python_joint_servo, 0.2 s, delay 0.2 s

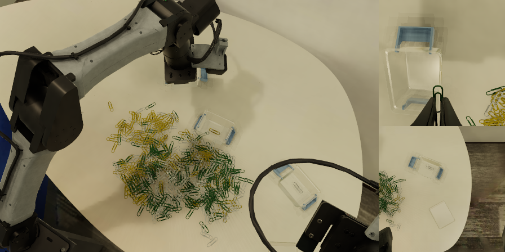R joints -12 77 97 -84 -5 -12, 275 -274 309, 45 0 -90, 2 -100 1, 98. L joints -12 134 120 -67 -1 44, 480 125 80, 15 -3 -99, -82 -56 -11, 7. Camera 131 -103 799, 32 19 -93, 52 -85 0
right.servo_j([-0.208, 1.350, 1.698, -1.465, -0.087, -0.212])
right.gripper.move(0.098)
left.servo_j([-0.216, 2.331, 2.086, -1.173, -0.009, 0.764])
left.gripper.move(0.007)

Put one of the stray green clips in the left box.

left.servo_j([-0.176, 2.391, 2.244, -1.212, -0.007, 0.828])
left.gripper.move(0.005)
